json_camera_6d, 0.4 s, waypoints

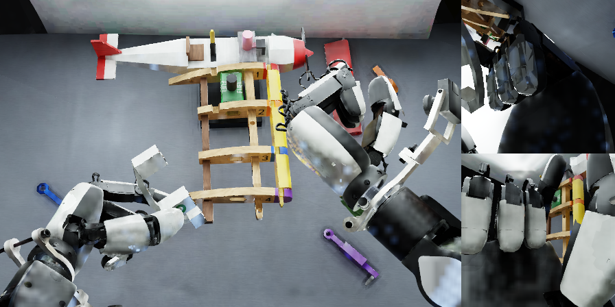R 149 -86 591, 28 -54 79, 92 38 -7, 25, tips 38 98 69, 40 48 75, 25 72 4, 40 72 -9, 54 69 -26. L -72 68 613, 82 -56 9, -38 -42 83, 23, tips 30 -93 68, 31 -45 69, 17 -69 6, 31 -69 -8, 46 -70 -20. Camera 745, 0 -44 -90
{"right": {"position": [0.149, -0.086, 0.591], "rotation": [0.262, -0.753, -0.603, 0.923, 0.378, -0.070], "gripper": 0.025, "thumb": [0.038, 0.098, 0.069], "index": [0.040, 0.048, 0.075], "middle": [0.025, 0.072, 0.004], "ring": [0.040, 0.072, -0.009], "little": [0.054, 0.069, -0.026]}, "left": {"position": [-0.072, 0.068, 0.613], "rotation": [0.421, 0.717, 0.556, -0.377, -0.419, 0.826], "gripper": 0.023, "thumb": [0.030, -0.093, 0.068], "index": [0.031, -0.045, 0.069], "middle": [0.017, -0.069, 0.006], "ring": [0.031, -0.069, -0.008], "little": [0.046, -0.070, -0.020]}}

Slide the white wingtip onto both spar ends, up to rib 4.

{"right": {"position": [0.149, -0.086, 0.591], "rotation": [0.262, -0.753, -0.604, 0.923, 0.378, -0.070], "gripper": 0.031, "thumb": [0.038, 0.098, 0.069], "index": [0.040, 0.049, 0.075], "middle": [0.025, 0.072, 0.004], "ring": [0.040, 0.072, -0.009], "little": [0.054, 0.069, -0.026]}, "left": {"position": [-0.027, 0.092, 0.618], "rotation": [0.794, 0.518, 0.318, -0.352, -0.035, 0.936], "gripper": 0.007, "thumb": [0.030, -0.093, 0.068], "index": [0.031, -0.045, 0.069], "middle": [0.017, -0.069, 0.006], "ring": [0.031, -0.069, -0.008], "little": [0.046, -0.070, -0.020]}}
